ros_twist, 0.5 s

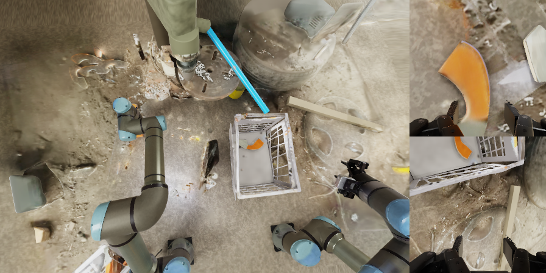R 372 -397 444, 37 -30 -88, 85 -26 45, 58. L 767 481 33, 1 0 -100, 77 64 0, 63. Camera 425 181 1113, 20 -8 -98, -11 -99 6

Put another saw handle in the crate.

right_twist: {linear: {x: 0.000, y: 0.000, z: 0.000}, angular: {x: 0.00, y: 0.00, z: 0.00}}
right_gripper: {position: 0.058}
left_twist: {linear: {x: 0.001, y: 0.000, z: -0.017}, angular: {x: 0.00, y: 0.02, z: 0.01}}
left_gripper: {position: 0.022}
